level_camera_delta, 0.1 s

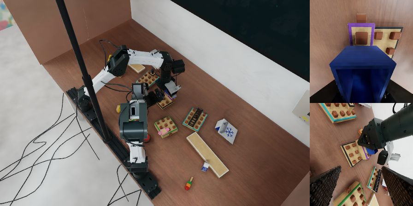R 9 963 726, 52 60 61, 72 -69 7, 91. L 64 1022 834, 1 100 0, -81 1 -59, 31. Camera 1070, 0 81 59, 100 0 0

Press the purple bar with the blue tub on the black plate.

R500500500 L486534501501499510469
